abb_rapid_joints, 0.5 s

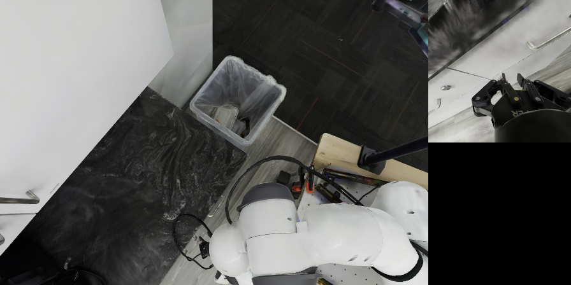R joints 17 60 18 -124 -134 126 21, 407 236 -147, 64 -13 -76, -57 -73 -36, 38. Camera 426 112 998, 10 -24 -97, -92 -40 1
MoveAbsJ [17.2,60.3,18.3,-123.9,-134.0,125.9,21.3], vmax, fine, tool0;
g_MoveTo 38.3;

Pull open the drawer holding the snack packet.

MoveAbsJ [14.7,56.5,23.4,-130.4,-124.5,115.3,38.9], vmax, fine, tool0;
g_MoveTo 38.5;
